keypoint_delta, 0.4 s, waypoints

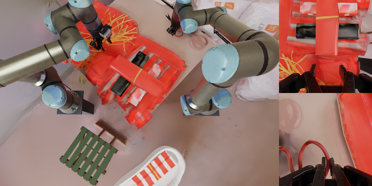R 221 980 628, 0 100 0, -78 0 -62, 11. L -187 824 451, 15 98 -10, -57 0 -82, 55. Camera 1084, 0 98 22, 100 0 0

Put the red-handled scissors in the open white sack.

R451453399489499496511499504 L500500500500500500500500500
